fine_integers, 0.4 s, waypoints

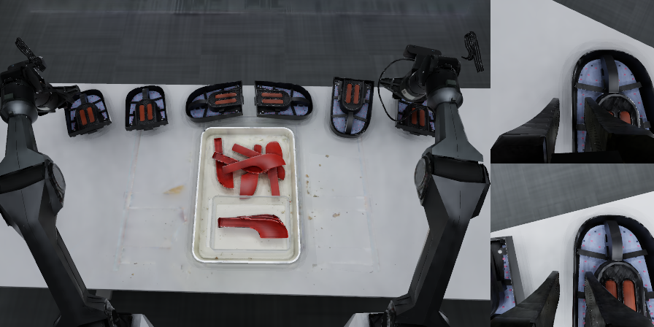R 570 -413 85, 39 -11 -91, -27 -96 0, 25. L 549 512 87, 38 17 -91, 40 -92 -1, 25. Camera 1 -2 856, 43 1 -90, 0 -100 -2
56955,-41346,8503,29900,-4200,6394,2509,54878,51210,8677,-29214,-6024,-6345,2490

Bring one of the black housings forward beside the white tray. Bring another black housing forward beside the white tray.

58039,-41753,4639,30390,-4416,5567,2524,55441,51322,4646,-28981,-5948,-6176,2512
